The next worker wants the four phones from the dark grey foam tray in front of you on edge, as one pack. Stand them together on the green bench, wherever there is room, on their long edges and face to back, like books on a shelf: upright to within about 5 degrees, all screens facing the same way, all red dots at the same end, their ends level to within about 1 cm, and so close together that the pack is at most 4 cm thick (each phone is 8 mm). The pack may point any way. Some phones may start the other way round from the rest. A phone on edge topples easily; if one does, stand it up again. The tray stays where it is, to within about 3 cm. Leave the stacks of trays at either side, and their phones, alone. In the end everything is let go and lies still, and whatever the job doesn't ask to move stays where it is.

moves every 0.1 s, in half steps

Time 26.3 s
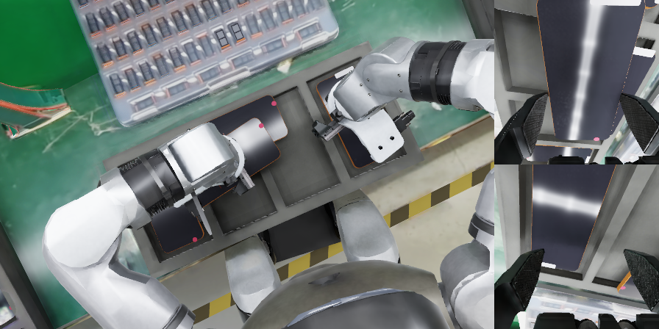C586 R527672278498600499422498437081e553593270 L480669258506600501446502584074e453602237

R512502492498514502500 L515498505502510500490
R510504492498512502500 L514502501500508500490
R508502494498512502500 L514500501500508500490
R506502493498510502500 L511500505500506500490
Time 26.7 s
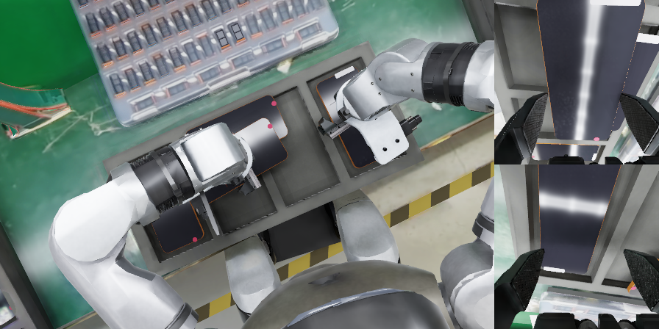C586 R530672278498600500417498444081e556593269 L483669258505600501451502587074e455601239

R504502493496508501500 L509500504500506500490
R504502493496508501500 L507500504
R504502493498508502500 L507498504502504500490
R506502493498508502500 L509498504502504498490
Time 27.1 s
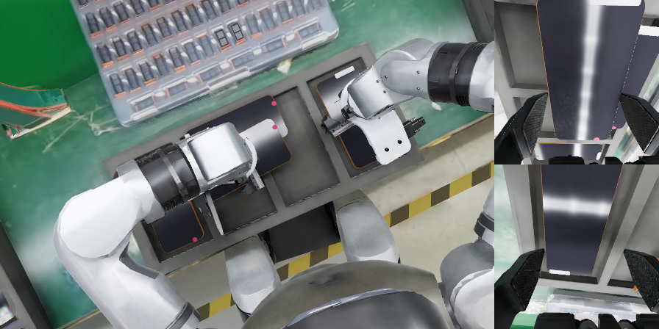C586 R531673278498600500415498448081e557593269 L484669258505600500453502588074e456601240

R506502493497508503500 L509498504500506498490
R506502493498508502500 L511498505500506498490
R504502493498508502500 L511498505502506500490
R504502493498508502500 L509498504502506500490
